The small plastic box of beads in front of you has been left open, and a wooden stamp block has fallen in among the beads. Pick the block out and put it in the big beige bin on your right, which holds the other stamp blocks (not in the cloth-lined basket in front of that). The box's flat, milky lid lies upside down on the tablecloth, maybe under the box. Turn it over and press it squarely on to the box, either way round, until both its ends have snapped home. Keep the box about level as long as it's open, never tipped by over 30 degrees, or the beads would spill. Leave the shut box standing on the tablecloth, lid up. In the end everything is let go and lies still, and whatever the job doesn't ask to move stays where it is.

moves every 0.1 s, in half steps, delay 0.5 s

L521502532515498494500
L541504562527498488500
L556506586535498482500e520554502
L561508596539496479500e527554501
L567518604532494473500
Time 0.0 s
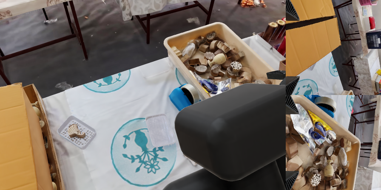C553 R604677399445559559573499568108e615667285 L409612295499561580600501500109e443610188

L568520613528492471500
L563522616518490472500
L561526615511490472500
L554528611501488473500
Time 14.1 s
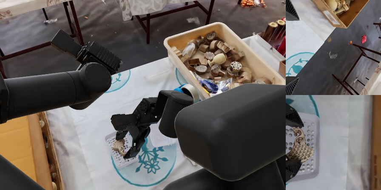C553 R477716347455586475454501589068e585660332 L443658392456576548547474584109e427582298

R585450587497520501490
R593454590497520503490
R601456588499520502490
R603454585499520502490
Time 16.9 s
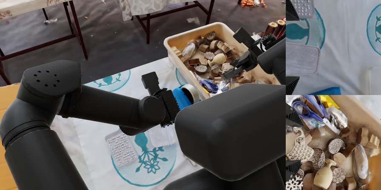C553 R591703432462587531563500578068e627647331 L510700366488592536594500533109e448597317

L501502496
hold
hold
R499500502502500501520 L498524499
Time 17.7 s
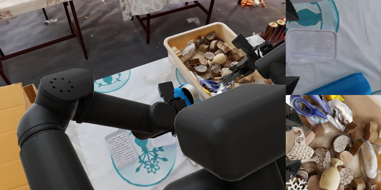C553 R592708433462587531564500577069e625649330 L519705362492594533597500524109e452606318

R496466499500496500500 L497548491
R491438497501488498500 L501528498
R484416492503482499500 L503518499
R476408490503476497500 L501510498500500500470e494528487
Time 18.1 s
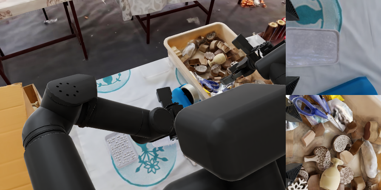C553 R592707433462587532564500577087e625649330 L517715362492594533597500525109e453610318

R475414486502474494500 L501506498500500500470e490530484
R482436492501480496521 L501504496500498500473
R489458496501488498521 L503500499500500500485
R492482497501494498517 L501500498500500500490
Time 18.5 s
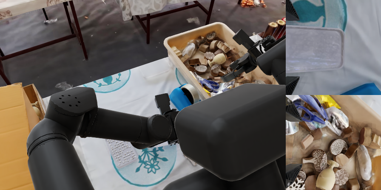C553 R589697431460587528559501581087e628645332 L517721362492594532597500526109e452618316

R496492499503498499508 L502500501500500500490e496510494
L502500501500500500490e496510494
hold
hold
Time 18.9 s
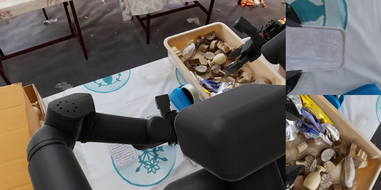C553 R586684429458588523547499588100e632639335 L517722361491594533597500526090e452621314

hold
L499472502
L499446502
L505412510504502495490
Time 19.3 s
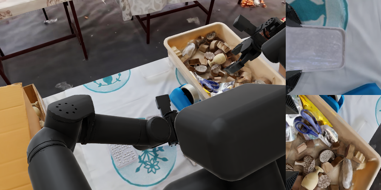C553 R585683429459588523546498589108e632638335 L517722361491594532597500526090e451621314

L506394513507504492490
L512386527513506487490
L518390535516508482490
L524410548521510473490
L526428555525514468490
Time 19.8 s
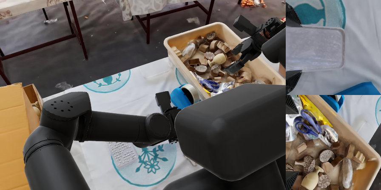C553 R585683429459588523546498589108e632638335 L517713361492594532597500526090e448617314

R477494486491498516500 L524446556528518465490
R454486474484496530500 L525454559531520464490
R439480467480494540500 L520462553530520466490
R434474463481494544500 L519466551530522468490
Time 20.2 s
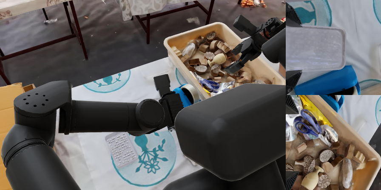C553 R585683429459588523546498589108e632638335 L521692368506590543597484520090e440610311

R434472463481494546500 L516466547527524469490
R435472462481494546500 L513466544526526471490
R437468462481494546500 L508466539526528473490
R437466462482494549500 L505466535523528474490
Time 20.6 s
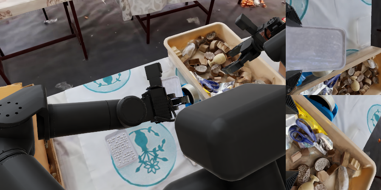C553 R577681424443581514542514589108e631640335 L527682380536573558590457499090e432609305

R440462463482494549500 L503466530522528478490
R445462463482494549500e484522486 L501466528522530478490
R448458466484494547500e486522485 L501466522520532479490
R456462467487496546500 L498468520517532480490
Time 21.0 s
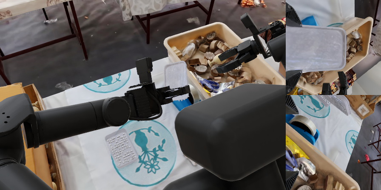C553 R564674416420560501529539587108e626645334 L532673389563550560575441471090e429611301

R454458466486496550500 L496468518516534482490
R458458467486496550500 L493470515514534484490
R466462474490496543500e477524480 L490476511511528487490
R474468477492498535500e487518481 L491482510510522489490
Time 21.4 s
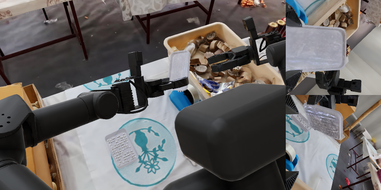C553 R553666409405529491509555583108e621651331 L533665393582528549554436446090e430612302

R484486484494498523500 L494490504504516493490
R489492490495498515500 L497498503501510496490
R495494496497500508500
R498496499
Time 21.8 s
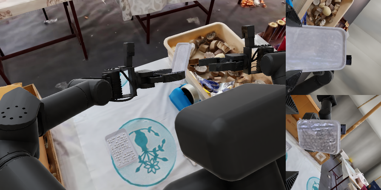C553 R544656402401494487486561578108e615656328 L533657395595512529530437429090e436612307

L501504498
L501504498
hold
hold
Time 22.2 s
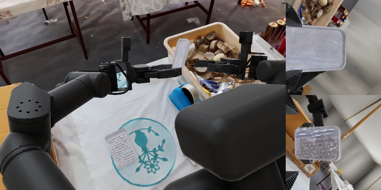C553 R542654400402483487479562576108e613658326 L532655396597507522521438425090e440613310

hold
hold
hold
R477490501
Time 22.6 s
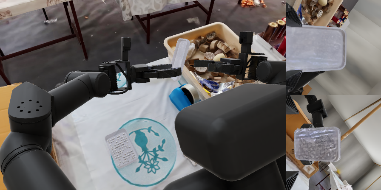C553 R542654400402483487479562576108e612659326 L532656395597508522522438425090e440613310

R455482502
R441474500
R441476500504500501500
R451480496
R461486496
R475490498e498498506
R484494499e503496505
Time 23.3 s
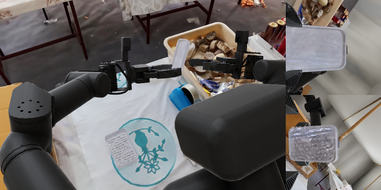C553 R535651401402483488479562576108e609659326 L532656395597508521521438425090e440613310

R494500498501498498470
R498500499501498498469
R500500500500500500473
R500500500500500500485
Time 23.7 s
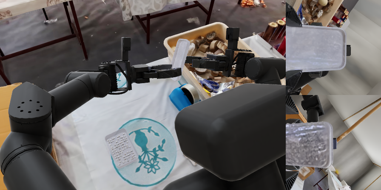C553 R527648400403481488479561577108e606660327 L532656395597508521521438425090e440613310

R500502500500500500490
R500502500500500500490
R500502500500500500490
hold
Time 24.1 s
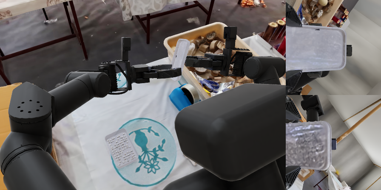C553 R526648400402482487479561577088e606660328 L532656396597508521521438425090e440613310

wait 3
L501500498500500500519
L501500498500500500519
L500500500500500500517
L497500503500500500509
hold
hold
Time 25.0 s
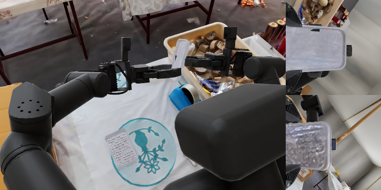C553 R526648400403482487478560577089e606660327 L532656395597508521521438425091e440613310

hold
hold
L494500498
L486498498
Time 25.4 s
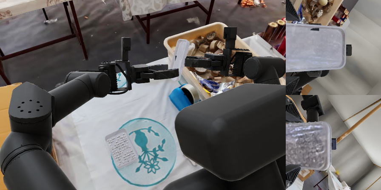C553 R526648400402482487479561577089e606660327 L532656395597508521521438425109e440613310

L465490499
L448484499502498501500
R476512490513494492490 L435458512506494500500
R450526479528488484490 L434438522509494497500
R432532469538482481490 L443402540515492494500
R429534466540480482490 L449384553519488494500
R432534465540480482490 L453370552521488492500
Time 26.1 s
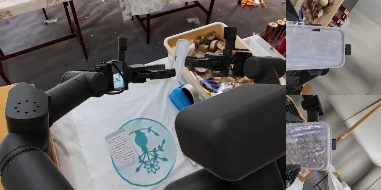C553 R526648400403482487479561577089e606660328 L526654395597507522521438425109e438611309

R434534465542478482490 L453368548521488492500
R438532465543476485490 L457374541521490494500
R442532464543476485490 L460380533519490494500
R447532463541476484490 L470414522515492494500
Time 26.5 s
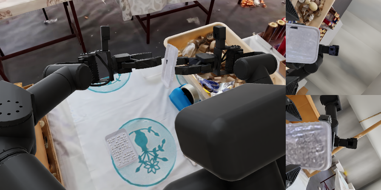C553 R513656395404501474476541588089e604658331 L513635403596501528524444420109e433605306

R451530463540474486490 L479444514509494497500
R453530463542474487490 L489476507
R454532466542474487490 L494488504
R457530465540472488490e484478528 L497498501
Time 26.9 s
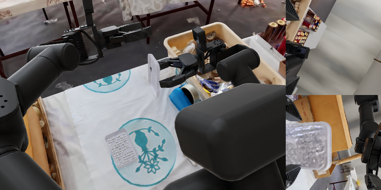C553 R502662389409519464467519592089e601656334 L507614410594493534527453416109e432600305

R459528463540470488490e484476528
R466532470540472486490
R468532470540472488490
R468532468540470488490
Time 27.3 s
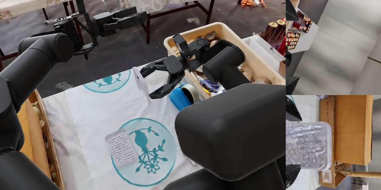C553 R493669382419540457452496588089e597654339 L504607411593491536528456415109e431597305

R471532467540468488490
R472530470540468488490
R473530472538468487490
R475530473538468487490e475470525
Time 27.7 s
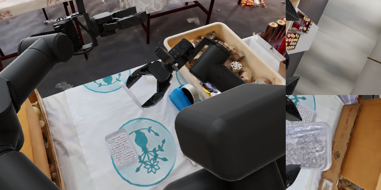C553 R486675375432559457435478572089e593650343 L504607411593491536528456415109e431597305

R478532476538468487490e475470525
R485534482539468485490
R483532482536468487490
R484530480536466487490
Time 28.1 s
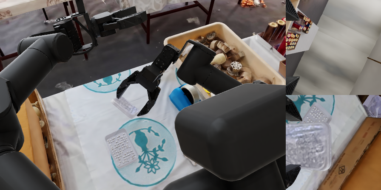C553 R481682369447576462419467548089e588647347 L504607411593491536528456415109e431597305

R485532482537466485490
R487530487537468485490
R489530488535468484490e463466517
R490530491535466482490e461462517
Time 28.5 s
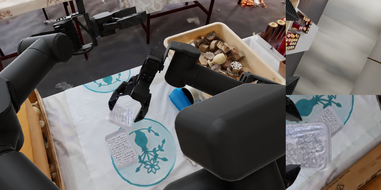C553 R477689365462589474408466520089e582642350 L504607411593491536528456415109e431597305

R492528497538466481490
R493528496535468482490
R495530496531470483490
R494528498526476485490
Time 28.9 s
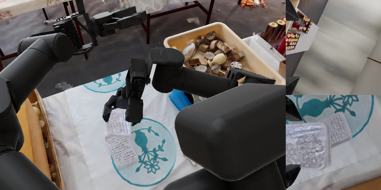C553 R474696362475596490404474491089e574638352 L504607411593491536528456415109e431597305

R496526501520484490490
R499520502511490493490e484482503
R500514500506494496490e489482507
R499504508
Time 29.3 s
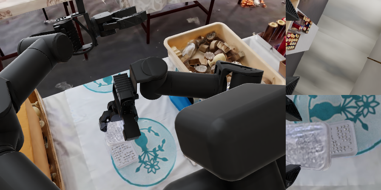C553 R473702361488599510407492465089e567633353 L504607411593491536528456415109e431597305

hold
hold
hold
hold
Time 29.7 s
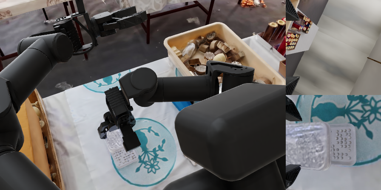C553 R473707361492598517410500457089e563632352 L504607411593491536528456415109e431597305

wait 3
R511502478
R521504454
R527512444
R526516446
R518522466
R511526480e508502501
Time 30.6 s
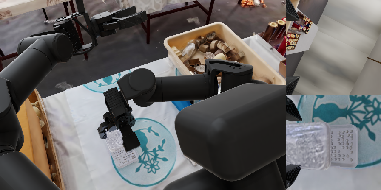C553 R473707360492598519410501457089e563632353 L504607411593491536528456415109e431597305

R506524496e503496503
R506520502
R503518503
R504520501
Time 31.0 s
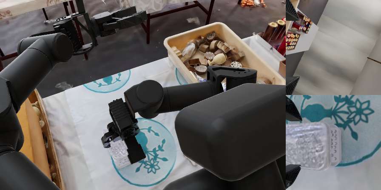C553 R477709351492598519410501456089e567635352 L504607411593491536528456415109e431597305

R506524500
R507524498
R507520498
R508518496
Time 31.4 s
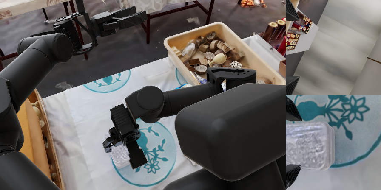C553 R477713350491598519410500456089e567635352 L504607411593491536528456415109e431597305

R509516497
R509516497
R510516495
R510516495
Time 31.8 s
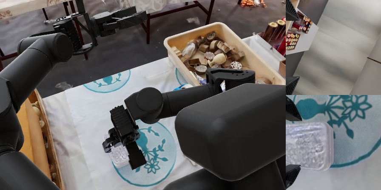C553 R476714351491598519410500456089e567636351 L504607411593491536528456415109e431597305

R510516495
R510514495
R510514495
R510514495
R510514495
R510514495
R510514495
R510514495
R510514495
R510504495
R510492495
R509486497
R504482499
R499486502
R500494500
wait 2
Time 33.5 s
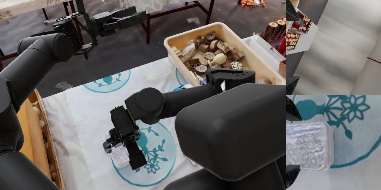C553 R478714350492598519410501456089e567636352 L504607411593491536528456415109e431597305

R502506501
R502514501
R502516501
R503512499
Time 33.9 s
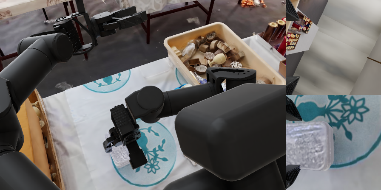C553 R477712350492598519410501456089e567635352 L504607411593491536528456415109e431597305

R501506498498500499520
R501502498498500499520
R501502498498500499517
R499500497499500502509
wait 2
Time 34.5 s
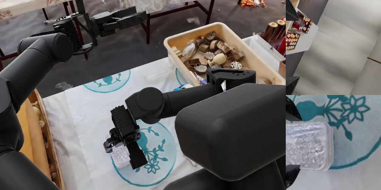C553 R478714350492598518410501456090e567636352 L504607411593491536528456415109e431597305

hold
hold
hold
hold
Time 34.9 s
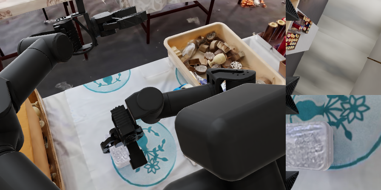C553 R478714350492598518410500456108e567636352 L504607411593491536528456415109e431597305

R500490500
R500478500
R501444498
R501418496e503464522
R499420497e503460524
R500434500
R503466499
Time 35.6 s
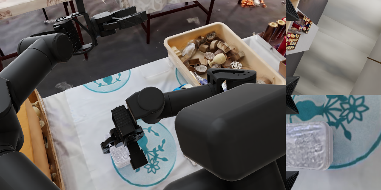C553 R478713350492598518410500456108e568635353 L504607411593491536528456415109e431597305

R500486500
hold
hold
hold
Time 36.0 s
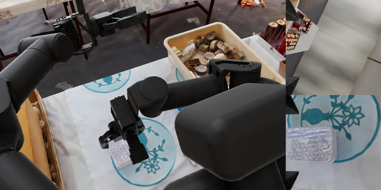C553 R479699349492598518410500457108e569630355 L504607411593491536528456415109e431597305

hold
hold
hold
hold
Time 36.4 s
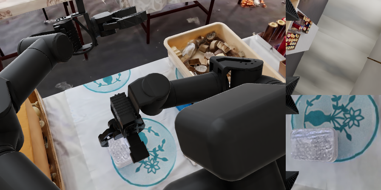C553 R478697348491598518410500456108e569629356 L504607411593491536528456415109e431597305

hold
hold
hold
hold
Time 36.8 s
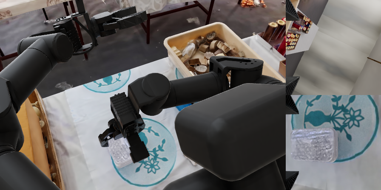C553 R479697349491598518410500456108e569629356 L504607411593491536528456415109e431597305

hold
hold
